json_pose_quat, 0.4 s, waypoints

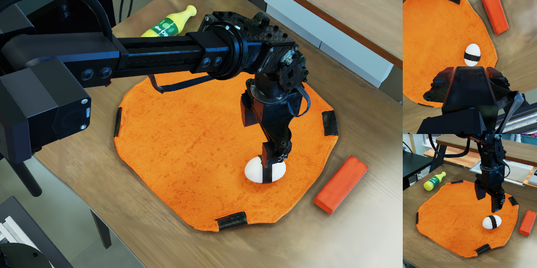R 323 -58 97, 0 -5 -100, -44 -89 4, 56. Camera 52 -218 629, 36 35 -86, 70 -72 0
{"arm": {"position": [0.323, -0.058, 0.097], "rotation": [0.025, 0.973, -0.228, 0.008], "gripper": 0.056}}

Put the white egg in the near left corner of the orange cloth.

{"arm": {"position": [0.324, -0.066, 0.063], "rotation": [0.005, 0.943, -0.333, 0.002]}}
